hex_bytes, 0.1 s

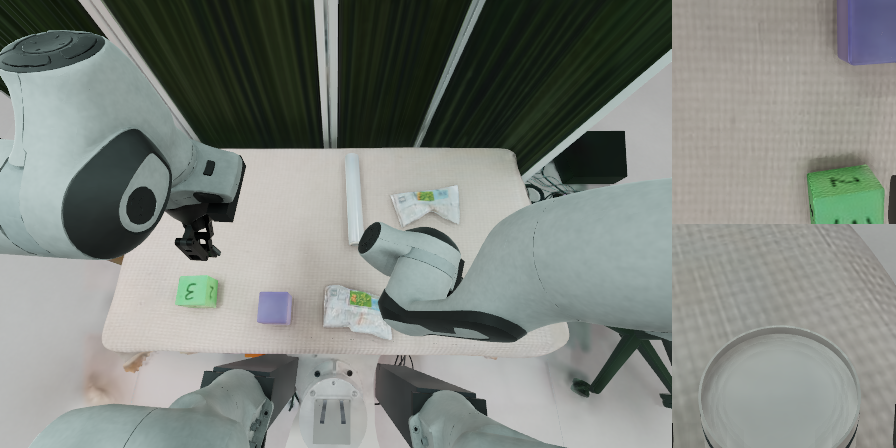R 305 701 86, 73 62 -28, -36 0 -93, 85. L -207 468 184, 0 100 -4, -6 -4 -100, 85. Camera 766, 0 92 38, 100 -1 0

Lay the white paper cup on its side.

803801810800800800003800800800800800800003
